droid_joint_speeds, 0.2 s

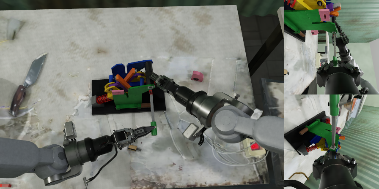R joints 18 26 -86 118 -39 -19 2, 497 -48 168, 67 65 -36, -2 50 87, 22. L joints 158 45 -64 -112 -151 -9 54, 327 -46 167, 28 -96 2, -2 1 100, 16. Camera 119 -7 996, 35 -2 -94, -5 -100 0

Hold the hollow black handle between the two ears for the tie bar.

[0.00, 0.00, 0.00, 0.00, 0.00, 0.00, 0.00, 1.00, -0.01, 0.02, -0.02, 0.04, -0.03, 0.04, 0.00, 1.00]
